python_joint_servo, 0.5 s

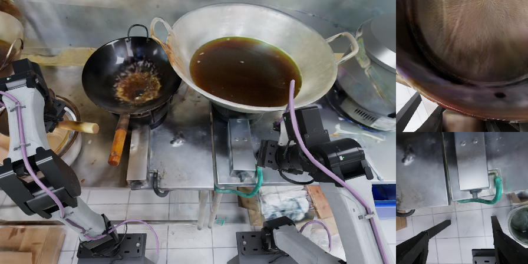R joints 14 54 78 -85 -2 25, 176 -210 300, 46 15 -87, -12 -96 -23, 56. L joints 25 98 100 -73 -11 -47, 327 449 248, 21 31 -93, 95 -30 12, 27. Camera -117 4 856, 56 -3 -83, -2 -100 3
right.servo_j([0.242, 0.946, 1.369, -1.485, -0.039, 0.432])
right.gripper.move(0.056)
left.servo_j([0.442, 1.702, 1.744, -1.275, -0.191, -0.813])
left.gripper.move(0.027)

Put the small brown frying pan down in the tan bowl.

left.servo_j([0.499, 1.804, 1.596, -1.129, -0.268, -0.817])
left.gripper.move(0.000)
